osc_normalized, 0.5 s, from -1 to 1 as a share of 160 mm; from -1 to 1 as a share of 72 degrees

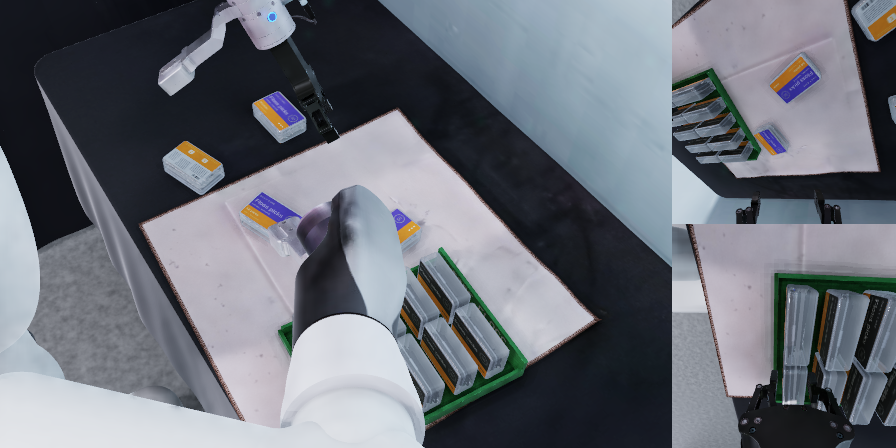R 355 -167 70, 0 0 -100, 100 -1 0, 38. L 492 118 196, 32 -37 -87, 35 90 -26, 69. Camera 141 -550 932, 30 54 -79, 88 -48 0

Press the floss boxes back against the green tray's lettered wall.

[-0.074, 0.035, 0.156, -0.025, -0.063, 0.408, -1.00, 0.000, 0.000, 0.000, 0.000, 0.000, 0.000, -1.00]
